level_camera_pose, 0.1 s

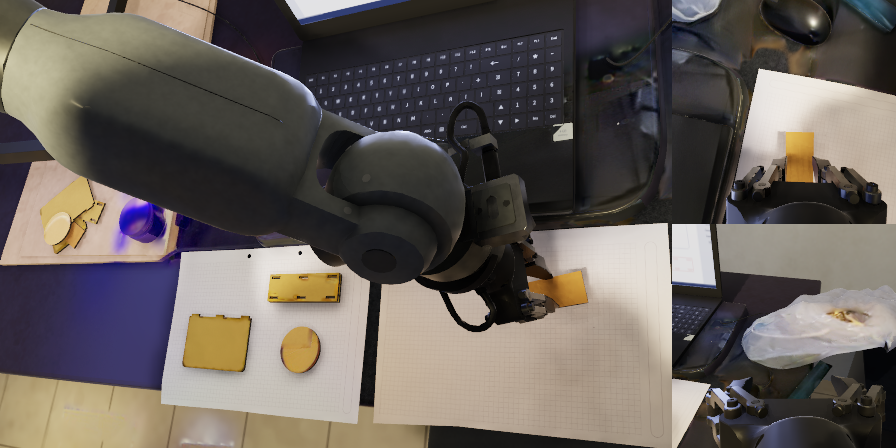R 157 539 122, -6 59 81, 100 -1 9, 89. L -129 672 164, 18 98 1, 9 0 -100, 30. Camera 716, -45 83 34, 88 48 0
R539635280494559581600499509089 L468668291518598501509500400030

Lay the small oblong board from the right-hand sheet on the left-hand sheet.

L463661292518598499495499400019
